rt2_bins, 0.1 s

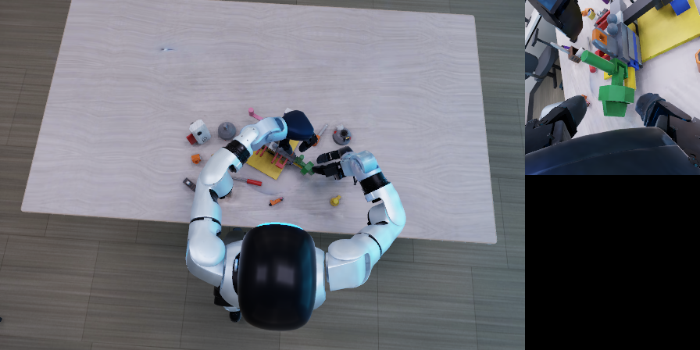R 284 -132 76, -6 87 -49, 63 -35 -69, 49, tips -20 60 129, -19 118 127, -51 51 53. L 314 -61 130, -27 -1 -96, 25 -97 -6, 20, tips 2 69 126, 2 95 130, 43 43 56. Camera 31 27 996, 23 1 -97, 3 -100 0

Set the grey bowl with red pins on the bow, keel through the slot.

0 125 126 134 129 123 130 107 128 128 128 128 128 128 128 128 128 131 134 128 129 128 134 179 128 128 128 128 128 128 128 128 128
